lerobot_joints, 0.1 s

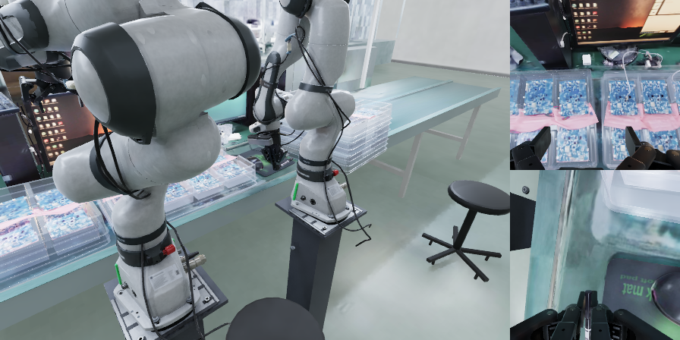R joints -5 1 -7 -169 -16 158 -100, 260 -361 38, -20 -5 -98, 96 20 -21, 10. L joints 7 -64 4 -163 -2 128 11, 353 354 410, 50 0 -87, -1 -100 0, 89. Camera -581 424 647, 69 -54 -48, -62 -79 1
{"right_j1.pos": -4.8, "right_j2.pos": 0.5, "right_j3.pos": -7.3, "right_j4.pos": -169.3, "right_j5.pos": -15.7, "right_j6.pos": 158.4, "right_j7.pos": -99.6, "right_grip.pos": 11, "left_j1.pos": 7.2, "left_j2.pos": -64.0, "left_j3.pos": 4.1, "left_j4.pos": -162.9, "left_j5.pos": -1.8, "left_j6.pos": 128.1, "left_j7.pos": 10.8, "left_grip.pos": 99}

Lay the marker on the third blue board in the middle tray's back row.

{"right_j1.pos": -1.4, "right_j2.pos": -15.7, "right_j3.pos": -4.6, "right_j4.pos": -165.6, "right_j5.pos": -5.4, "right_j6.pos": 134.5, "right_j7.pos": -98.1, "right_grip.pos": 0, "left_j1.pos": 7.2, "left_j2.pos": -64.0, "left_j3.pos": 4.1, "left_j4.pos": -162.9, "left_j5.pos": -1.8, "left_j6.pos": 128.1, "left_j7.pos": 10.8, "left_grip.pos": 100}
